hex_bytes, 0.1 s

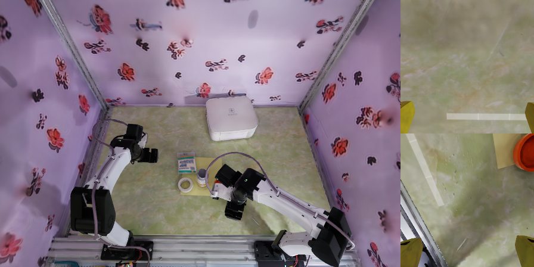R 138 862 241, -4 100 3, 27 -2 96, 80. L -260 877 451, 0 94 33, 100 1 -1, 92. Camera 985, 0 83 55, 100 0 0

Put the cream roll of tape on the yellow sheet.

7A981C7ED7FF81E83322C800800800800800800002
